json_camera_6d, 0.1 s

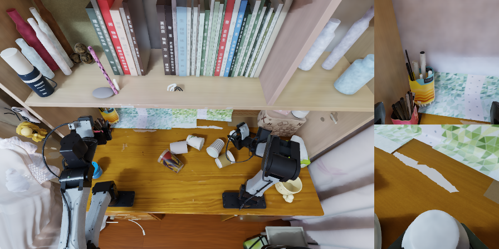R 251 60 982, -59 -31 74, 77 -48 41, 35. L -380 0 726, -13 -70 71, 99 -10 8, 86. Camera 911, 1 -54 -84
{"right": {"position": [0.251, 0.060, 0.982], "rotation": [-0.233, -0.820, -0.523, 0.771, -0.483, 0.414], "gripper": 0.035}, "left": {"position": [-0.380, 0.000, 0.726], "rotation": [-0.017, -0.710, -0.704, 0.992, -0.100, 0.077], "gripper": 0.086}}

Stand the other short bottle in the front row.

{"right": {"position": [0.267, 0.041, 0.916], "rotation": [-0.194, -0.846, -0.496, 0.798, -0.430, 0.421], "gripper": 0.000}, "left": {"position": [-0.380, 0.000, 0.727], "rotation": [-0.017, -0.710, -0.704, 0.992, -0.100, 0.077], "gripper": 0.087}}
